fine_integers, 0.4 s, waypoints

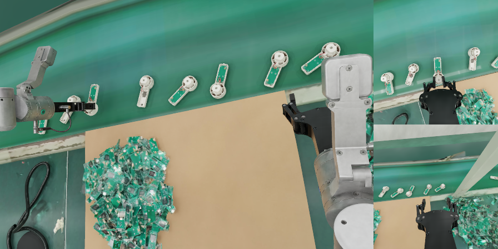R 466 -213 223, 81 15 -57, 16 -99 -3, 71. L 505 390 72, 33 1 -94, 2 -100 0, 22. Camera 296 -193 707, 23 37 -90, 12 -93 -36
46588,-21327,22326,-26873,-1923,-14059,7060,50518,39010,7177,-30888,-334,-5301,2167

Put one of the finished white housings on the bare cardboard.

46588,-21327,22326,-26873,-1923,-14059,7060,50604,39028,7894,-30883,-305,-5373,0
